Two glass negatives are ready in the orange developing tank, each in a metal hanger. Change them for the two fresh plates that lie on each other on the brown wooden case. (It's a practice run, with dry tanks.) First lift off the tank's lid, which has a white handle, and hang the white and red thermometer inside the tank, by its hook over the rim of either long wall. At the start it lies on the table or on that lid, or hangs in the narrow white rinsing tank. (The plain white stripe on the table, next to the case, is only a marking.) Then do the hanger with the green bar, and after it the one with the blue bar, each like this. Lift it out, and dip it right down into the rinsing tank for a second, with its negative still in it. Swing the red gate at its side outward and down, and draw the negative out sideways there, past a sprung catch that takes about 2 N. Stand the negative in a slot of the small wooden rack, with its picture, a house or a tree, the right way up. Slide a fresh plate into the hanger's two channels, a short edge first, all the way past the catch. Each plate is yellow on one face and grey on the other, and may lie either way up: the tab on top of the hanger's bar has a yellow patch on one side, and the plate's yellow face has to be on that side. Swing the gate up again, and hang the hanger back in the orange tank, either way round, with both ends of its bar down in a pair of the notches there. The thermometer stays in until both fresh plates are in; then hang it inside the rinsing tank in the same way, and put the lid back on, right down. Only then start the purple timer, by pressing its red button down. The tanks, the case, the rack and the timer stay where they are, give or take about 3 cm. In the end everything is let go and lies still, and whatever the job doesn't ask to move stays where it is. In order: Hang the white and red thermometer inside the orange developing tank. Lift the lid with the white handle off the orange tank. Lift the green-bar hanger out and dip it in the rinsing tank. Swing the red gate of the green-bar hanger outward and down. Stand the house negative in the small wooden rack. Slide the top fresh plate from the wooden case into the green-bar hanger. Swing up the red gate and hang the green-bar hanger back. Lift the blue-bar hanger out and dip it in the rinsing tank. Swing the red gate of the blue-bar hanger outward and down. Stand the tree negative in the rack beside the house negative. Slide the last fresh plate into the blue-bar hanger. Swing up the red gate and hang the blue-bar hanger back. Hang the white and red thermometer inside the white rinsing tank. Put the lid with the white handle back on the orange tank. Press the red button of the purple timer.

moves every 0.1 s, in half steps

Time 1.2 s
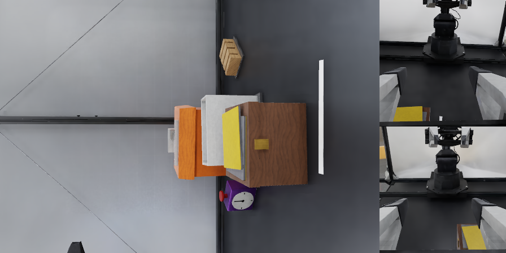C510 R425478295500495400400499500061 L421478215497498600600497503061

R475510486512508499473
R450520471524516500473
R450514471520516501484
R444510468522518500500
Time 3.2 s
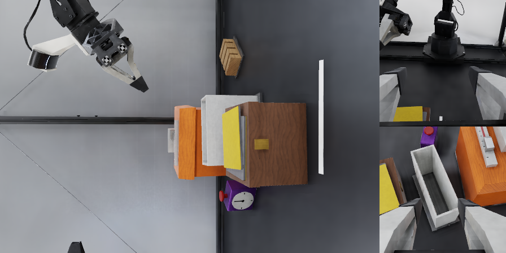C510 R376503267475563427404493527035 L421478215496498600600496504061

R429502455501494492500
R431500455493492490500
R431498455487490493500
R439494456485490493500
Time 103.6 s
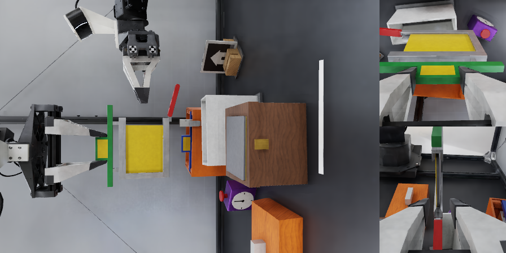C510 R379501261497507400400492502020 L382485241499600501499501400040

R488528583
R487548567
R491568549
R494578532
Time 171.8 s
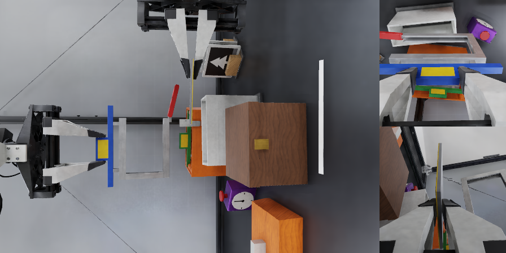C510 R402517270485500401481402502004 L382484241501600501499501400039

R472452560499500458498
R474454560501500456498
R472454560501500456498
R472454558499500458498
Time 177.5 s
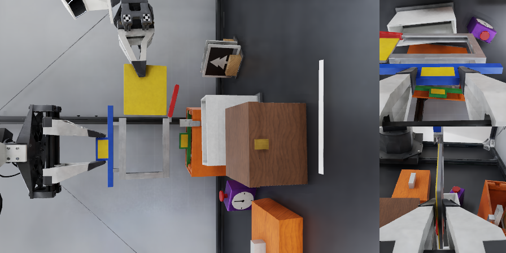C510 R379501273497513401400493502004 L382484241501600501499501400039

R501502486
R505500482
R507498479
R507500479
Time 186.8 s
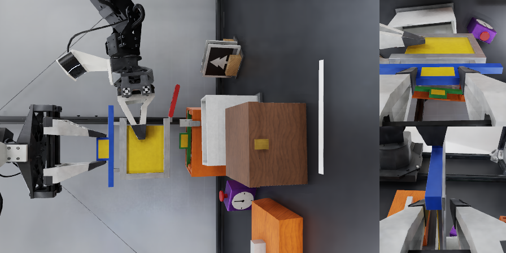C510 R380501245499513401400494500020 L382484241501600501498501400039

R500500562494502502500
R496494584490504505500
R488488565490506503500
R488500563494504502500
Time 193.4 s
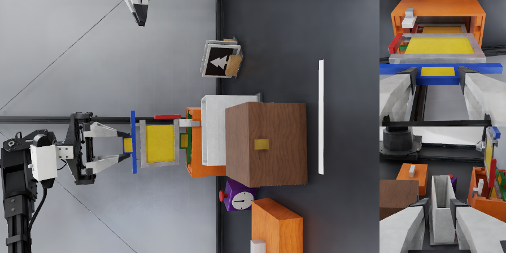C510 R377501297497507400400492502020 L353493240496600504486504401039

L486530495496498494490
L490524497
L490520495
L494520494
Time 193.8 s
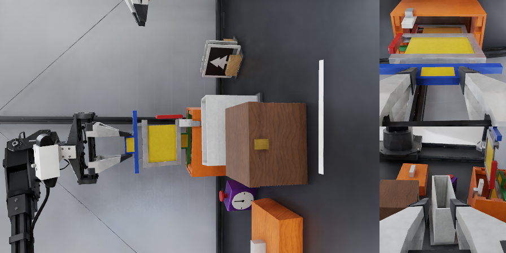C510 R377501297497507400400492502020 L352494240496600504487504401039

L492520495
L494518494
L492516495
L494512496
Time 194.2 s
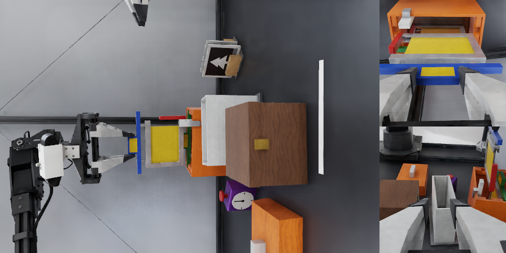C510 R377501297497507400400492502020 L351496240497600503487503401039

L498506498
hold
hold
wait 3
L500506500
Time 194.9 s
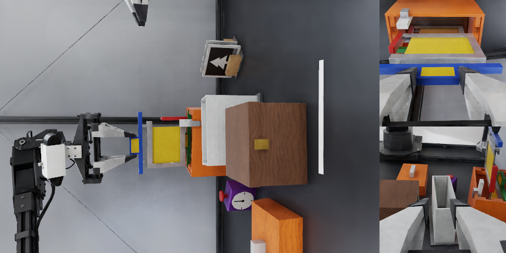C510 R377501297497507400400492502020 L351497240498600502487502401039

L500512500
L500516500
L498516500
L500512500
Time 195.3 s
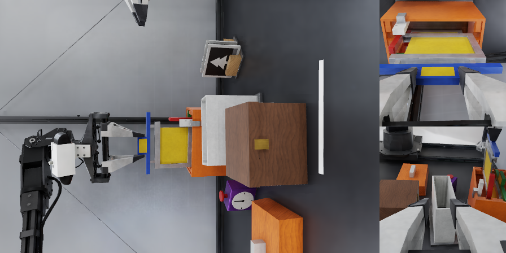C510 R377501297497507400400492502020 L351501240499600501487501401039

L500508500502500502490
L500504500
L500502500
L496524500502500494490
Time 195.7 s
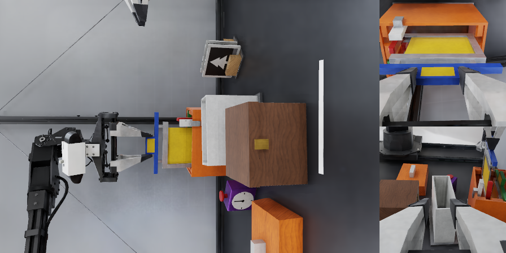C510 R377501297497507400400492502020 L351506240499600500487500401039

L492546501501500486490
L490546499499500486490
L492554501499498490490
L496552502
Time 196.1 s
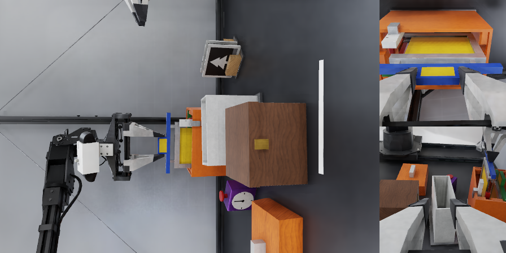C510 R377501297497507400400492502020 L350513240506600500487501401039

L498552504
L500544504
L500534504
L500526502
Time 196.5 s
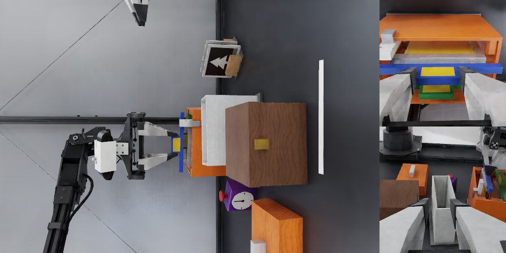C510 R377501297497507400400492502020 L350520240506600500487501401039

L500522502
L500518502
L500518502
L500518502
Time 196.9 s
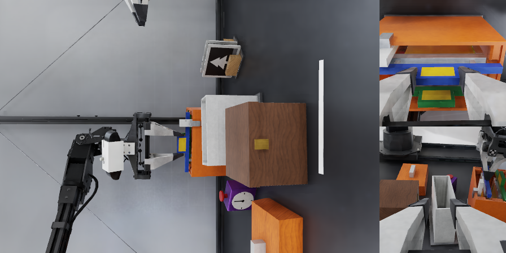C510 R377501297497507400400492502020 L350524240506600500487501401039

L500520502
L500514502
L500508500
L500504500
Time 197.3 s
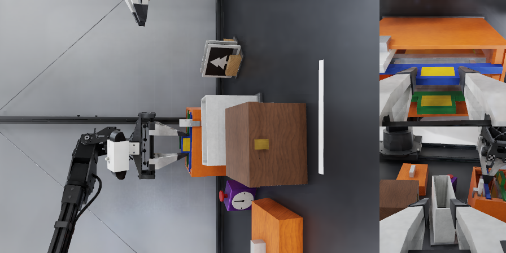C510 R377501297497507400400492502020 L350526240506600500487501401039

hold
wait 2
L502502500500500498514
L500502500500500498509
L500500502500500500507
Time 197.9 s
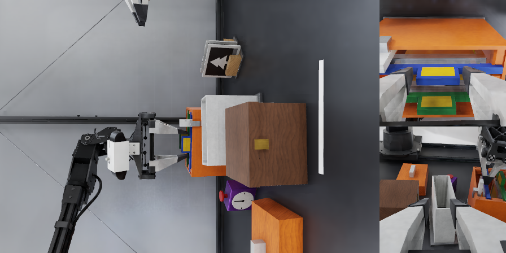C510 R377501297497507400400492502020 L350526240507600500487501401048

hold
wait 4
L500452500
L498406500502498500500
L500418504504482498500
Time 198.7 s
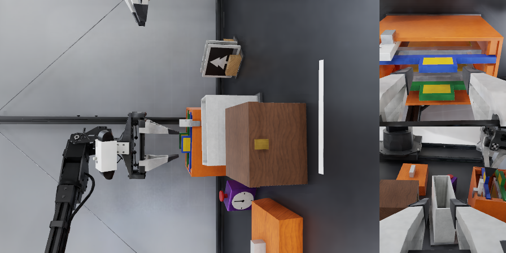C510 R377501297497507400400492502020 L350519240507600500489501401048

L505450510508466493500
L505476514511458491500
L505486514511456491500
L503490514511456491500
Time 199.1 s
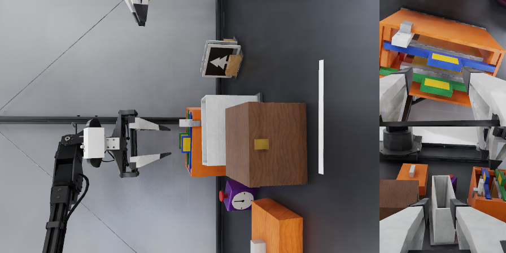C510 R377501297497507400400492502020 L351516242512599506514504401048

L505492514511456489500
L507490514511456489500
L507488512511456491500
L507486512511456491500
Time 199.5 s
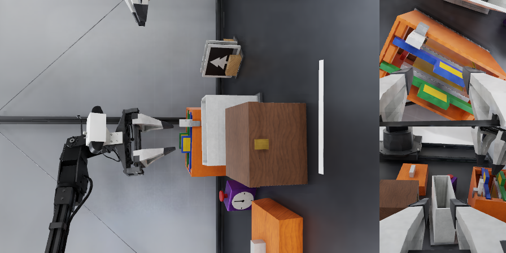C510 R377501297497507400400492502020 L352518245515598513540506409048

L507480514513456491500
L507478514514454493500
L505478514514454493500
L507478514514456493500
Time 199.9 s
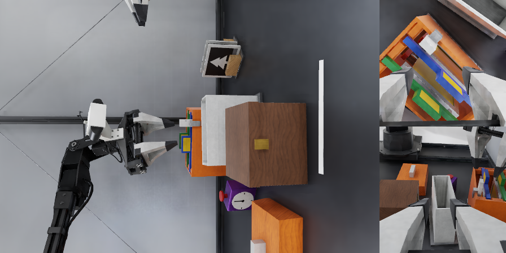C510 R377501297497507400400492502020 L353518248516596521564506424048

L509476515515456491500
L505476514515456491500
L505478512514454493500
L505478514514454493500
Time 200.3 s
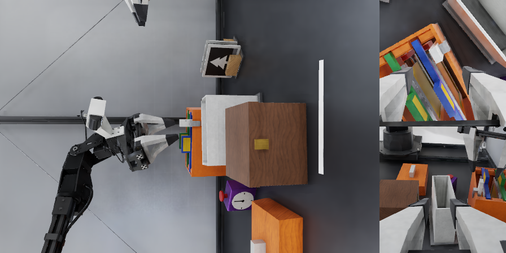C510 R377501297497507400400492502020 L354519250514594530583505445048

L505478514514456493500
L507476516516456493500
L507478516516456493500
L509476517514456493500
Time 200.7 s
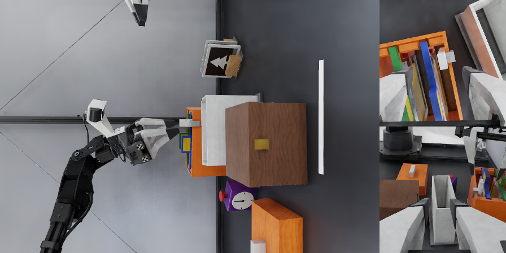C510 R377501297497507400400492502020 L353519251510592537595503468048

L514478521514456493500
L515476517512474497500
L513478511508490499500
L508474505506498502500
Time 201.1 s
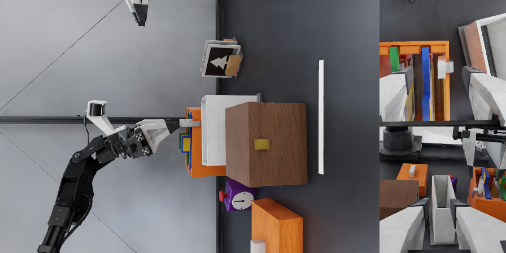C510 R377501297497507400400492502020 L354519253506591541599500486048

L506476504506498502500
L506474506506500504500
L506476504
L506484504
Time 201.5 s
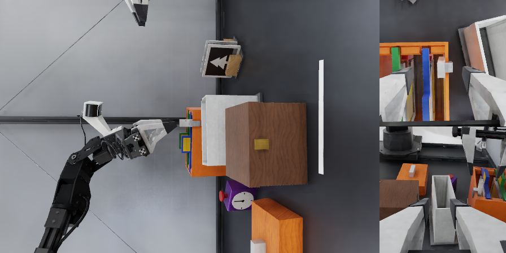C510 R377501297497507400400492502020 L354517254505590542599501486048

L506490504
L502496502
hold
hold
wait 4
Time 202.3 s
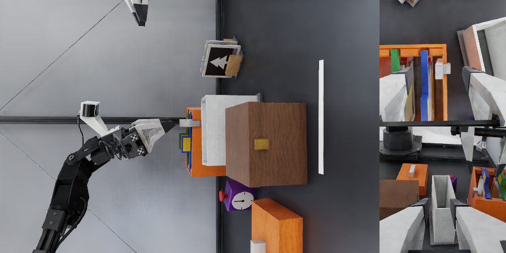C510 R377501297497507400400492502020 L355516254505590543599501486048

L500512500500500498476
L500520500500500498476
L500528500498500500486
L498522500
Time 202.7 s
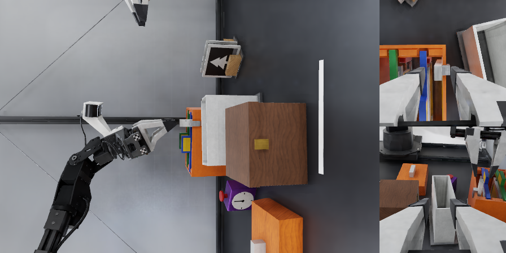C510 R377501297497507400400492502020 L355518254505590544599501487024

L500524498
L500526498
L500530500
L500532498
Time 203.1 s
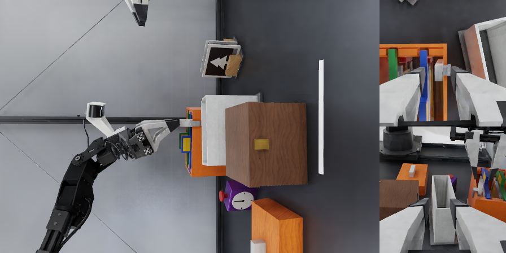C510 R377501297497507400400492502020 L355519254504590544599502487024

L502534500496502496500
L502528500
L498526498
L500526500
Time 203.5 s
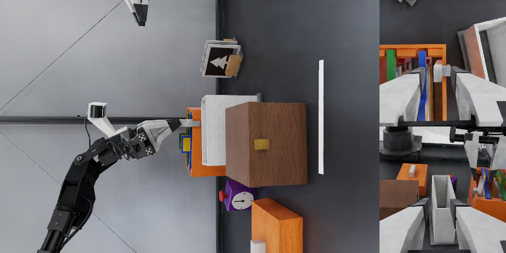C510 R377501297497507400400492502020 L355520254504589544599502487024

L498526500
L500526500
L500526498
L498520500
L498508500
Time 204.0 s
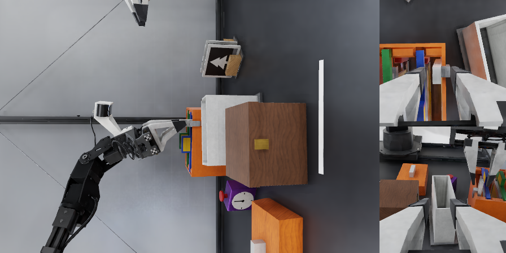C510 R377501297497507400400492502020 L355523254506590543599500486024

L498504500
hold
hold
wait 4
L500500500500500500475
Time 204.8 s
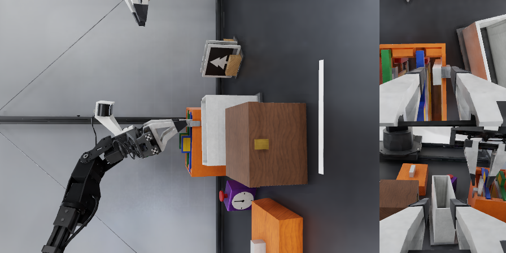C510 R377501297497507400400492502020 L355523254506590543599500486024

L500500500500500500475
L500500500500500500488
L500500500500500500493
L500500500500500500493
L500500500500500500493
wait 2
L500456500
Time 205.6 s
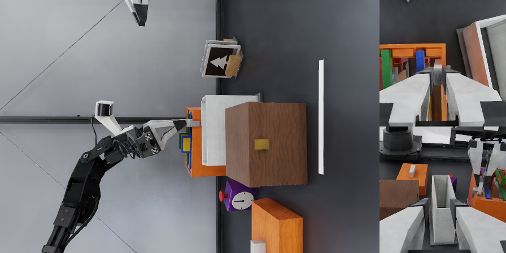C510 R377501297497507400400492502020 L355523254506590542599500486007

L498414500
L496382498
L496366498
L508360495504494504493
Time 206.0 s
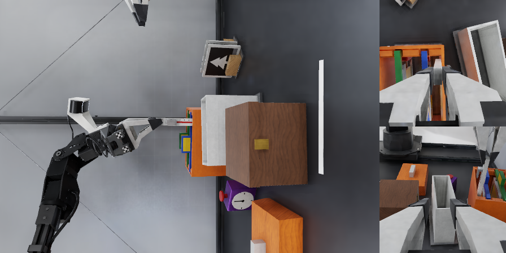C510 R377501297497507400400492502020 L355508255508591541599498486007

L519360491504490504493
L547402485504484504493
L573440485504480506493
L587470486504480504493
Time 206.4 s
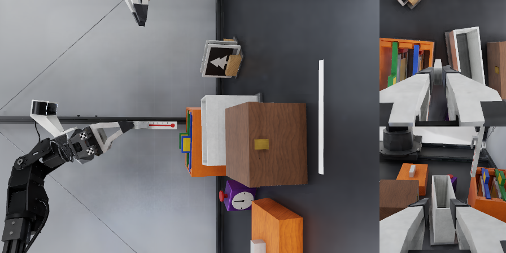C510 R377501297497507400400492502020 L362495253502591542600499497007

L585500486502480504493
L577522483502480504493
L559526484502484504493
L537542487502492504493
